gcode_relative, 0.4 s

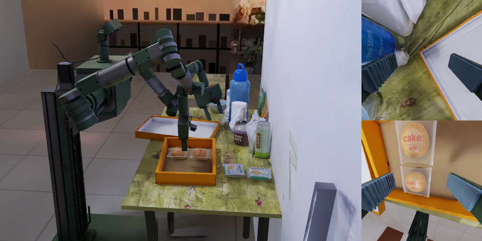R 355 -42 98, 2 26 -97, 5 -96 -26, 86. L 477 389 80, 33 -4 -94, -65 -73 -20, 86. Camera 516 -1777 835, -10 93 -34, 99 10 0

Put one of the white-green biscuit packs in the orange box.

T1 G91 G1 X100.7 Y-34.5 Z-5.6 A-5.1 B-5.3 C-2.1 S86.0
